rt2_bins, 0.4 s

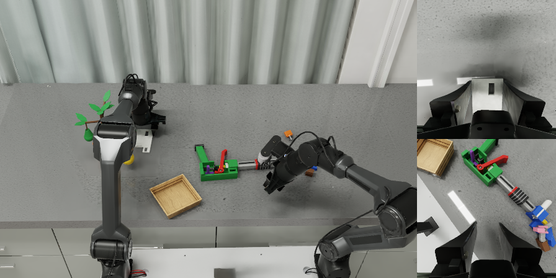R 180 -140 85, 31 35 -88, 77 -64 2, 38. L 463 247 14, 17 -1 -99, -8 -100 0, 56. Camera -653 64 1065, 71 -2 -70, -2 -100 0

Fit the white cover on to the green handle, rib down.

0 128 128 128 128 128 128 145 127 127 130 128 128 128 216
